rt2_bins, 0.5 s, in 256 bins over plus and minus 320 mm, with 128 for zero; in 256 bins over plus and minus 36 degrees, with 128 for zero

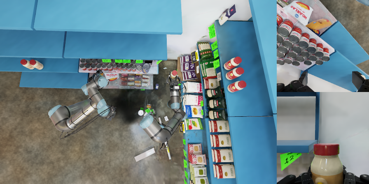R 527 -217 374, 94 34 0, 34 -94 0, 52. L 275 479 336, 27 59 -76, -90 43 0, 87. Camera -18 -3 1656, 21 2 -98, 33 -94 5

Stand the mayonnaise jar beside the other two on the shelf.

0 94 181 113 128 127 182 222 128 128 128 128 128 128 0
